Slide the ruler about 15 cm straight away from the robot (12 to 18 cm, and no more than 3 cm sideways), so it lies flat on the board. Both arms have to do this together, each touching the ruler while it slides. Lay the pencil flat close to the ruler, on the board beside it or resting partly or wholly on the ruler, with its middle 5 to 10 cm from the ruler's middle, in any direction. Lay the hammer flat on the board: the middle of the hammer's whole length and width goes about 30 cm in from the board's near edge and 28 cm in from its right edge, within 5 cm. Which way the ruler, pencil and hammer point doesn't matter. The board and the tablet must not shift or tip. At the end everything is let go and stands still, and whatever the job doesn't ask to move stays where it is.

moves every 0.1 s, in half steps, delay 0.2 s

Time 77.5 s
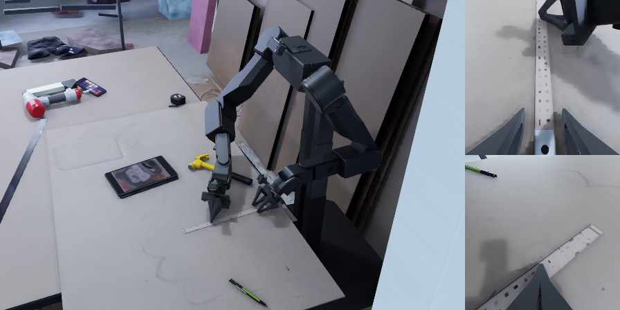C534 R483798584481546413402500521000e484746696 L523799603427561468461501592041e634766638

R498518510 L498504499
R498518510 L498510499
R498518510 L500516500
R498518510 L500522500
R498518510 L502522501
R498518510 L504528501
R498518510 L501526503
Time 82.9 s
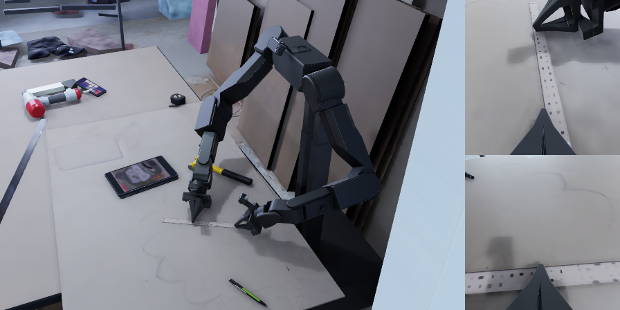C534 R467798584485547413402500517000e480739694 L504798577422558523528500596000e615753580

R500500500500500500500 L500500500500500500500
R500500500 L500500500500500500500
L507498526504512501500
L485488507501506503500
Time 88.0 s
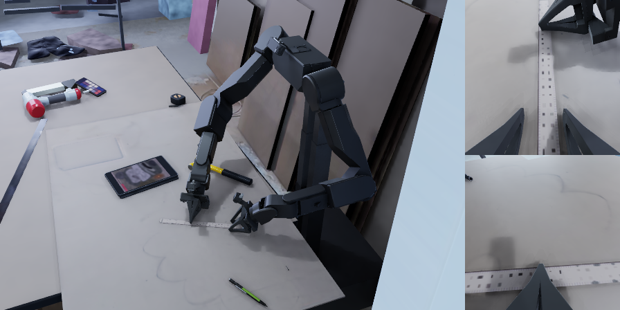C534 R465798583485546412401500517000e480738692 L501799580420560509513502599043e614759587

L501508498500498500471
L501508496500498500480
L501508496499498497480
L501508496499498497480
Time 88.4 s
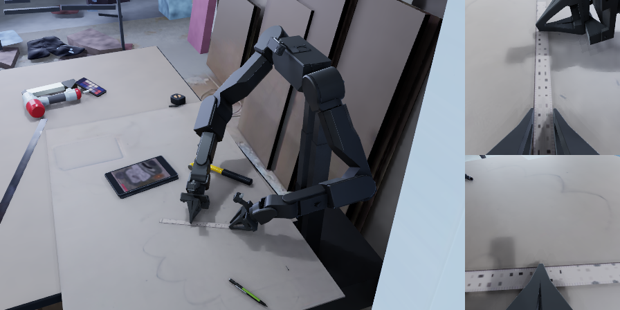C534 R465798583485546412401500517000e480738692 L500799580420559510515502599021e614759587

L501508496
L501508496
L501508496
L501508496
R497496503 L501490496
R495494502 L501472496
R490494503 L496474494500502500490
R483494505 L489478490499506504490
R477494504 L483480483498510506490
R471494502 L478478479498514506490
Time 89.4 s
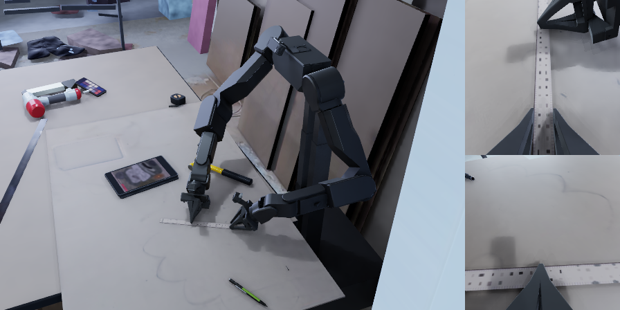C534 R466798583486546412401501516000e480738693 L501799580422562510514501599021e614759586

R469494503 L475478476498514506490
R470494502 L474480473497514503490
R468494501 L472482473497516503490
R468494501 L470480472496516505490
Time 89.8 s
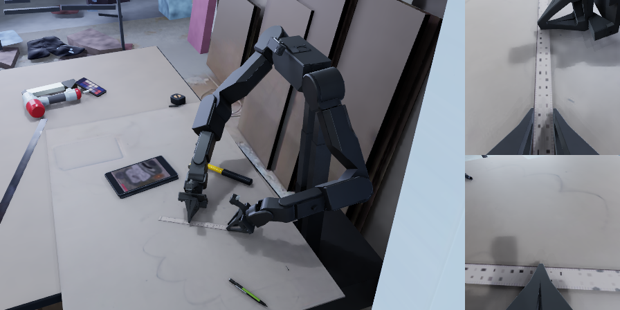C534 R463798584487546412401501515000e479737692 L497799577423562518524500597021e609757581

R468494499 L471482470497516503490
R468494499 L471482468499516504490
R468494499 L469482467499516504490
R468496499 L471482468497516503490
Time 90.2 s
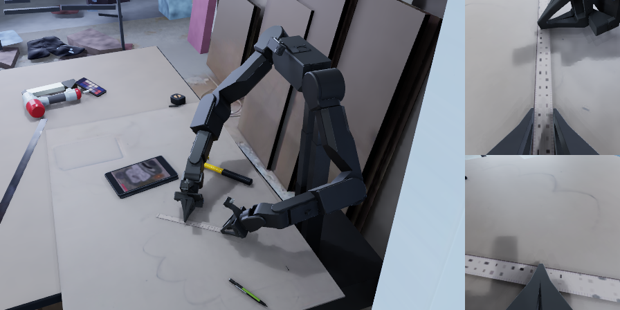C534 R459798585487546412401501515000e479736692 L492799574426561528535500594021e601754575

R471494498 L471482470497514503490
R473496499 L474482473497512503490
R479496499 L482484479497508503490
R484496498 L484482479497508503490
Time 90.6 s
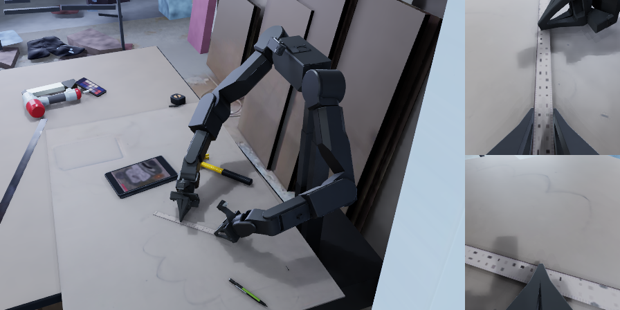C534 R456798585487546412401500515000e479735690 L488799571429561535544500590021e593751570

R486494497 L486482480497508503490
R484494496 L483480481497508503490
R486494497 L490482481497504503490
R486496497 L489484483497504503490
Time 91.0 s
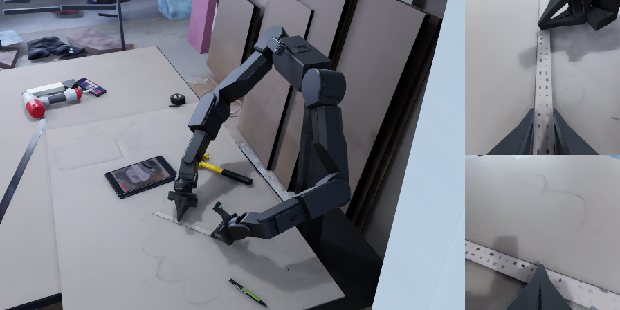C534 R454798585486546412401500515000e479734690 L485799569431561539549500587021e588749568

R486496497 L489488483496506505490
R486494497 L487486483497506503490
R491494497 L492486486
R491494497 L495486490
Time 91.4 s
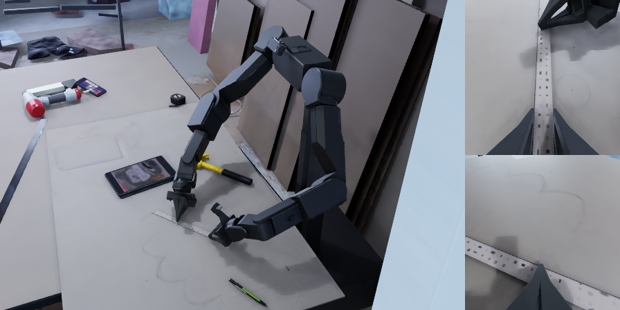C534 R453798585486547413401500516000e479733689 L483799568432561541552501585021e585748567

R493494495 L497486490
R492494497 L497486490
R492494497 L497486490
R495494496 L497486490
R495496496 L498488493
R494496498 L498490493
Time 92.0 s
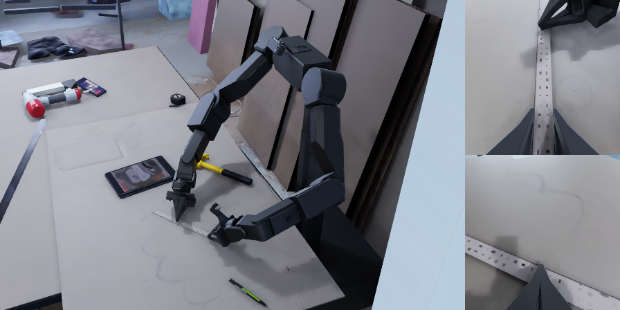C534 R452798585486547413401500516000e479733689 L483799568433561542553500585021e583748566

R496498500 L500492494
R496498500 L500494496
R496498500 L499494497
R496498500 L499496497
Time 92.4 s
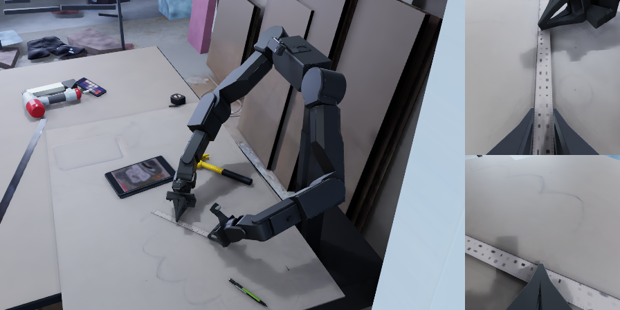C534 R452798585486546412401501516000e478733690 L483798567432561541553501585021e584747566

R496498500 L499496497
L499496497
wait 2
R497478501 L500502500
R499456502 L500506500
R502432505 L500508500500500500540
R509414499496494500500 L502516507501500498540
R534410500499482502540 L504520512501502496537
R548416509505474504540 L508518514502502494517
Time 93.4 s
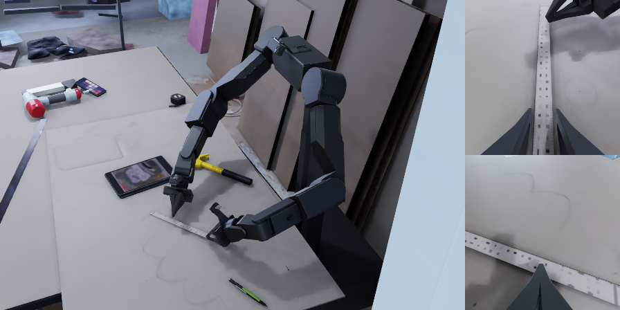C534 R448792589482551416402499520000e474731696 L482796565430559540552503585047e584747566

R549444535510470508535 L508492514
R548468550514468509515 L508466514
R554486556520466509500 L513452500500498496500
R557488555519464511500 L521460489499494491500
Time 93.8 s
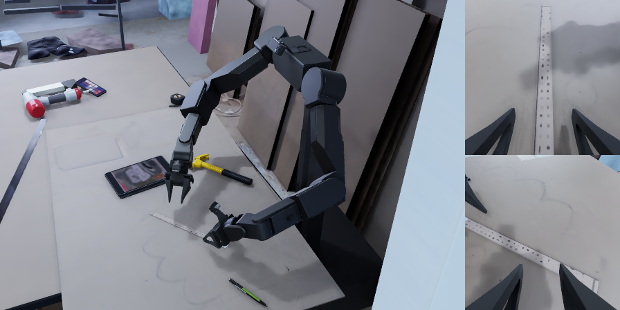C534 R452782594491557418400495507042e468725704 L482793565431560540551502586063e584746565

R555484552519464513500 L535486474499488487500
R552488555519466511500 L538504465500484483500
R551490559520464509500 L543520458501482481500
R550490561521466512500 L541524458501482481500
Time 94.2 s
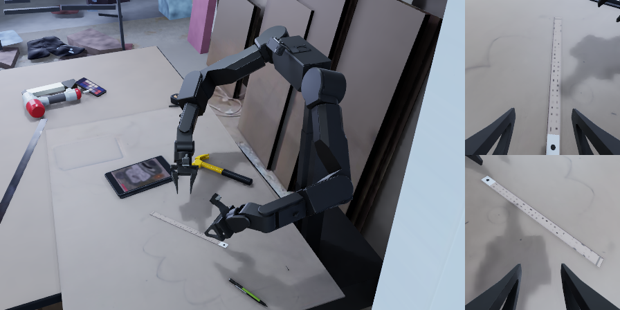C534 R459782607503569428402489486044e463719712 L485782558430564532543502590063e589742563

R546492560521468512500 L541524458501480481500
R553492560520464509500 L543526454501480481500
R551494559520464509500 L542524456502480482500
R547494564521466512500 L543528452501478481500
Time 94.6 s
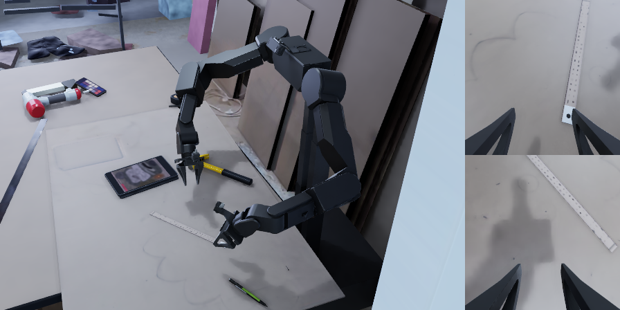C534 R467782621512581443409487461044e460711718 L492782544433572519527500596063e594738560

R546494566521466512500 L544530450501480479500
R549494565520466509500 L546532451503480480500
R547494564522466510500 L544530444503476480500
R547496564522466510500 L544528444503476480500
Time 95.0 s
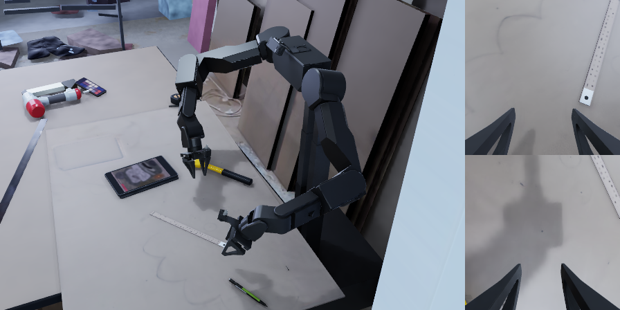C534 R473782633516590460419488442044e458704720 L498782533439579508513500599063e597734559

R549496565522466510500 L544528444501476479500
R547498568522466510500 L542526445502476482500
R546498566519470507500 L539526446502480484500
R542500560515474506500 L537530452503482486500
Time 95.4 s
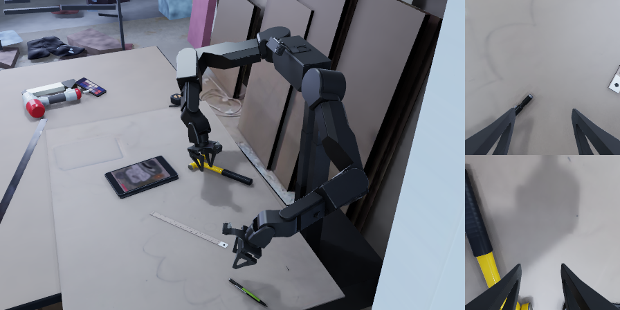C534 R479782646515597479433494426044e457698721 L505783521448585498496501600063e598732558

R534500547511480504500 L531532467504486489500
R530502539508484503500 L530538475504492489500
R528502534506488500500 L527538478503494491500
R526504535504490500500 L525536479503494491500
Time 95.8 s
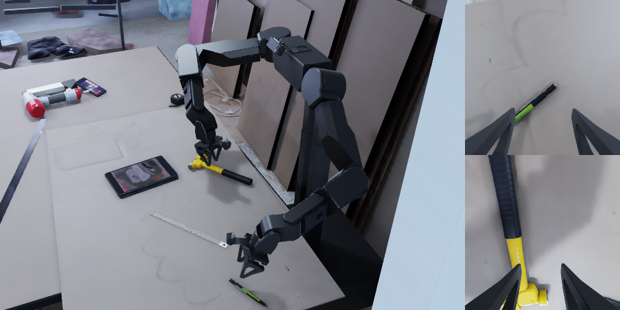C534 R483783654513598488442498419044e457696722 L509783512451587493488501599063e597730557

R524502528504490500500 L526538488502496488500
R523502525504490501500 L520538492503498491500
R522502521503492499500 L519538494503500491500
R522502521501494498500 L522538493503498491500
